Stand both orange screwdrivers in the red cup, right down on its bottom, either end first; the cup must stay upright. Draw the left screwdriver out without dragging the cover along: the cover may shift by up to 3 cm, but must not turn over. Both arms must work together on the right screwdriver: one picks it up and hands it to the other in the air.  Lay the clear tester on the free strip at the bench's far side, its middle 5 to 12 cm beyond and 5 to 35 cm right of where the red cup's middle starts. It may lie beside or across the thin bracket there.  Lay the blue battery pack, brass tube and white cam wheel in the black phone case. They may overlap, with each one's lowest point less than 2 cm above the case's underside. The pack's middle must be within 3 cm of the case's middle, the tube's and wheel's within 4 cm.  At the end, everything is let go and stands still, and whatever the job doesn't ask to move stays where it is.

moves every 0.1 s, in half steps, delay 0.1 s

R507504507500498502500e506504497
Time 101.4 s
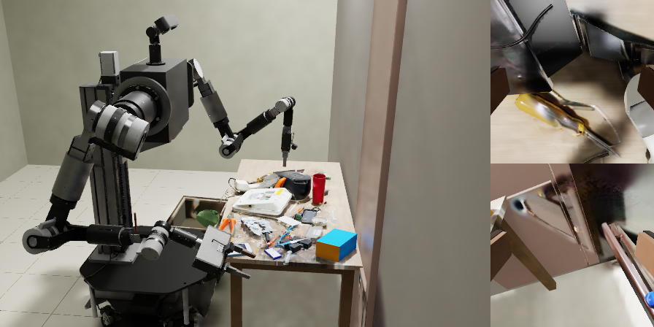C520 R507705577592539492478531408075e354682589 L548703805496600499490498401074e486679819

R521514526500490504500e525514491
R541522552501480506500e549526485
R560528578499470510500e574538477
R574528599495460511500e600544470
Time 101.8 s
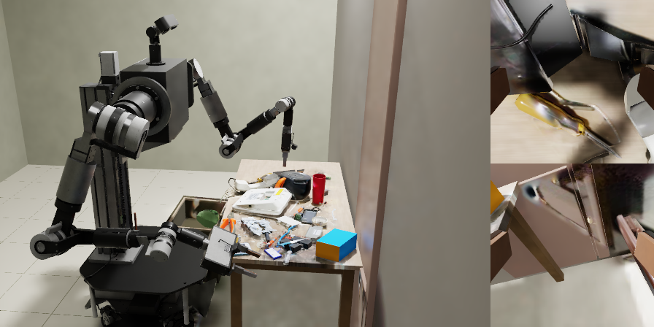C520 R513709586590543502487531406075e362686586 L548703805496600499490498401074e486679819

R580526613491452511500e619542464
R577520623487444511500e637538458
R571510624483436510500e652528453
R562502614479432508500e662514450
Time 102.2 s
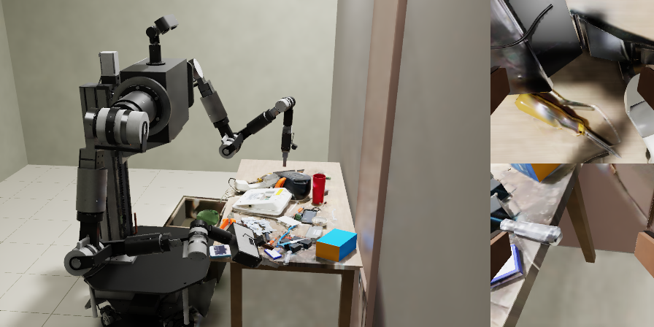C520 R528715611579553532523524406075e388694578 L548703805496600499490498401074e486679819

R550494598475428507500e666500449
R538486575472428505500e666484449
R529478547472430503500e658468450
R520474522472434503500e646456451
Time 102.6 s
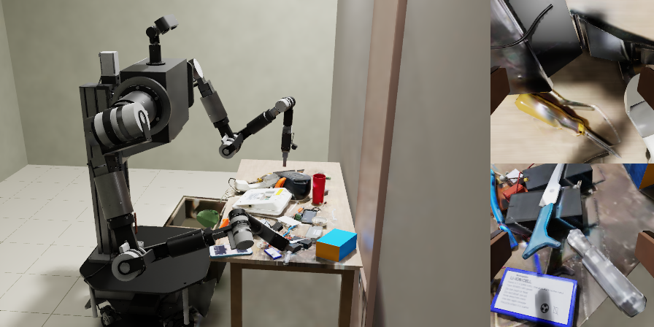C520 R536715630554564555564512424075e418694569 L548703805496600499490498401074e486679819

R516468500474442501500e630448455
R510464483476448500500e612442459
R509462473480454502500e595442466
R509464471484464502500e576450474
